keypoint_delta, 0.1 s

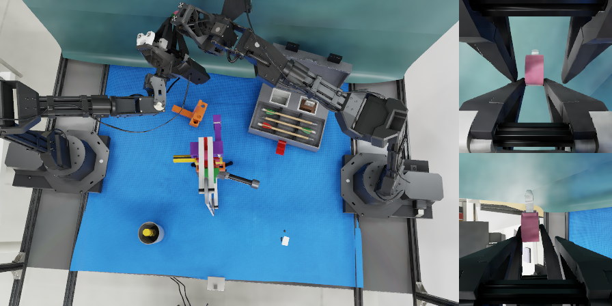R -107 679 491, -70 47 54, 54 84 -2, 41. L -129 688 501, 17 -13 98, 55 83 1, 19. Camera 1047, 1 97 25, 100 -1 0

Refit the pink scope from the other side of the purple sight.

R500496500497494501501501504 L501500498490485499511516500
